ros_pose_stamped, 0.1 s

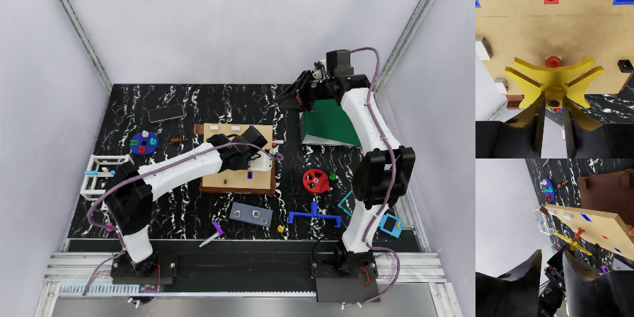R 436 -116 280, 41 72 -56, -25 -50 -83, 24. L 316 55 162, 57 -3 -82, -82 4 -57, 20. Camera -178 10 968, 51 1 -86, 0 -100 -1
right_pose: {position: {x: 0.4359, y: -0.1161, z: 0.2799}, orientation: {x: -0.856, y: 0.214, z: -0.125, w: 0.454}}
right_gripper: {position: 0.0245}
left_pose: {position: {x: 0.3159, y: 0.0552, z: 0.1617}, orientation: {x: -0.658, y: 0.691, z: -0.215, w: 0.207}}
left_gripper: {position: 0.0199}

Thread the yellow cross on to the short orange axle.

right_gripper: {position: 0.0240}
left_pose: {position: {x: 0.3175, y: 0.0532, z: 0.1604}, orientation: {x: -0.657, y: 0.691, z: -0.217, w: 0.207}}
left_gripper: {position: 0.0000}
